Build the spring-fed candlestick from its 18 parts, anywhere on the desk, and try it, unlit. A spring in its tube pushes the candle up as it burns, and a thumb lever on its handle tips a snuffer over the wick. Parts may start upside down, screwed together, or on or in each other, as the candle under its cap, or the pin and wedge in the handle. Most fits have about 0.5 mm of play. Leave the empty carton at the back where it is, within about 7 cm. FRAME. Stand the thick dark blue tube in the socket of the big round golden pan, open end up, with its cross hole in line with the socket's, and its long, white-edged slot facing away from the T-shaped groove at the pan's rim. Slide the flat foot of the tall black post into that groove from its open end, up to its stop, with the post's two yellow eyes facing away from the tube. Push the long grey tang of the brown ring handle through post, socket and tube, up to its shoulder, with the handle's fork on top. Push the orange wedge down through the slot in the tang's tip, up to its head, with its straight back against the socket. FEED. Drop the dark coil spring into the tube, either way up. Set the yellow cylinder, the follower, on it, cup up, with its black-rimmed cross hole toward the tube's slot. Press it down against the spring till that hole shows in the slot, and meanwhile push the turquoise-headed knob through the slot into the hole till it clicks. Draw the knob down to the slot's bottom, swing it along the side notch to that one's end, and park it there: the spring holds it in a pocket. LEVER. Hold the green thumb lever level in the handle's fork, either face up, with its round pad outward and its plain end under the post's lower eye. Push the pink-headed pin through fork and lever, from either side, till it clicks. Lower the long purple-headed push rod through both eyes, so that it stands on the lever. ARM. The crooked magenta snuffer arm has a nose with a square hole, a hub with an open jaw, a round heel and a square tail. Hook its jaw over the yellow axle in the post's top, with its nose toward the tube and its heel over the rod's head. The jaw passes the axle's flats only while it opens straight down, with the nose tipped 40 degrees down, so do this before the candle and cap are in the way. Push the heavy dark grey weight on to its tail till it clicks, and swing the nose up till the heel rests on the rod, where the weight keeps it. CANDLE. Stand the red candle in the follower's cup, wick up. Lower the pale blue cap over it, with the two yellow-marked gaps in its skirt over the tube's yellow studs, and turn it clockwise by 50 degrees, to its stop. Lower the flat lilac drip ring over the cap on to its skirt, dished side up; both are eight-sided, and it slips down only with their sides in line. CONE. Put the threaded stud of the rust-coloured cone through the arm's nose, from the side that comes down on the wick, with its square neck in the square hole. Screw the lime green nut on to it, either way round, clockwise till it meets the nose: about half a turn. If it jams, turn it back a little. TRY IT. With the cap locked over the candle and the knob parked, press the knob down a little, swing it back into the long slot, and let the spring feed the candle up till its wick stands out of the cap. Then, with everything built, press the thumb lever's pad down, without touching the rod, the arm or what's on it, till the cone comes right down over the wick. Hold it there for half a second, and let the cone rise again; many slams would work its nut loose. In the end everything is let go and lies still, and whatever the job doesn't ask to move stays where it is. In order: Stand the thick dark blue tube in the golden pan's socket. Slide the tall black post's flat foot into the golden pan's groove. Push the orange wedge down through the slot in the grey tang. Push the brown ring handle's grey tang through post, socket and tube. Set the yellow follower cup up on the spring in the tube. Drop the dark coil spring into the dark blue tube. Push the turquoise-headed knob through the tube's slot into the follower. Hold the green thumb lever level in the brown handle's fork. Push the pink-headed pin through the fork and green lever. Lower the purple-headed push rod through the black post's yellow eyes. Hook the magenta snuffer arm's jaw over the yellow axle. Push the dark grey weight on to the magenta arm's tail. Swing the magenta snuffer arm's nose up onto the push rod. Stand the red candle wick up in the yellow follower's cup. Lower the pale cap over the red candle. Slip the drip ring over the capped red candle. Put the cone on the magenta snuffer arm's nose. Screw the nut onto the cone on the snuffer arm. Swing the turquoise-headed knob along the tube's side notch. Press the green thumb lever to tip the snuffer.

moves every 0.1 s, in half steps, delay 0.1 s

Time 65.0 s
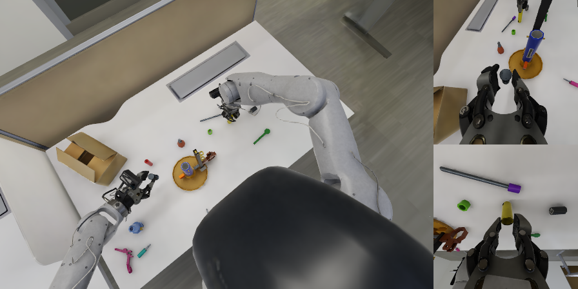C573 R517738358499600501584500554025e564623320 L440703284546543577583510445024e412629172

L577414541502486497490
L584416535500484497490
L582438521495488496490
L570462510494492495490
L555474507494494495490e498506509
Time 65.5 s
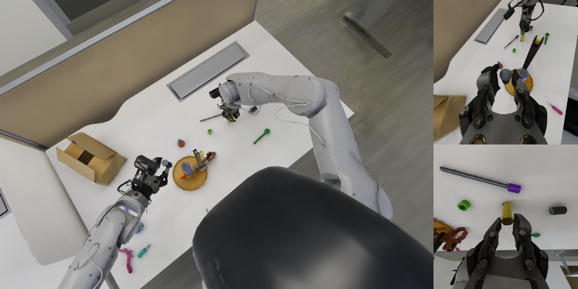C573 R517738358499600501584500554025e564623320 L457687291536544582590506457024e412627170

L546478505495496496490e500508507
L535484504495498496490
L530498500494500498490
L523504500
L523506500498498499490
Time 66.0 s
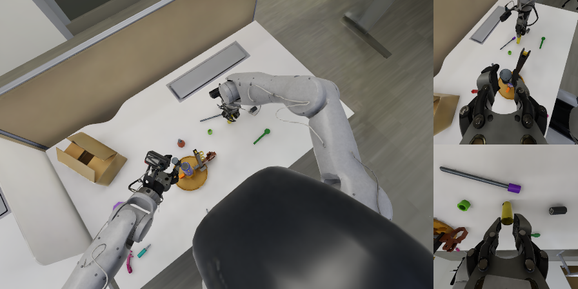C573 R517738358499600501584500554025e564623320 L465685292535547581591503459024e412627173

L518508499496498499490
L520508497
L516506499497498498490
L516506499
L514506498
